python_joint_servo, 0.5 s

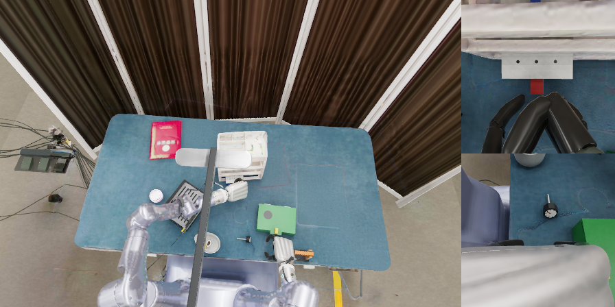R joints -25 -95 15 -112 -89 48 -40, 216 -190 57, 11 68 -73, 99 -7 9, 40, tips -15 94 118, -32 124 143, -31 74 86, -43 74 67, -58 71 57. L joints -72 -109 -15 -51 93 24 49, 476 -40 43, 27 12 -95, 15 -98 -8, 31, tips 20 95 118, 44 117 142, 34 77 77, 47 83 63, 62 81 51. Camera 10 -39 1320, 45 3 -89, 8 -100 1
right.servo_j([-0.438, -1.661, 0.269, -1.952, -1.546, 0.845, -0.691])
right.gripper.move(0.040)
right.move_thumb(-0.015, 0.094, 0.118)
right.move_index(-0.032, 0.124, 0.143)
right.move_middle(-0.031, 0.074, 0.086)
right.move_ring(-0.043, 0.074, 0.067)
right.move_little(-0.058, 0.071, 0.057)
left.servo_j([-1.256, -1.906, -0.267, -0.894, 1.621, 0.427, 0.863])
left.gripper.move(0.031)
left.move_thumb(0.020, 0.095, 0.118)
left.move_index(0.044, 0.117, 0.142)
left.move_middle(0.034, 0.077, 0.077)
left.move_ring(0.047, 0.083, 0.063)
left.move_little(0.062, 0.081, 0.051)

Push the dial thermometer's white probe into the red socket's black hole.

right.gripper.move(0.045)
right.move_thumb(-0.015, 0.095, 0.117)
left.servo_j([-0.916, -1.788, -0.445, -1.344, 1.249, 0.519, 1.364])
left.gripper.move(0.036)
left.move_thumb(0.020, 0.095, 0.117)
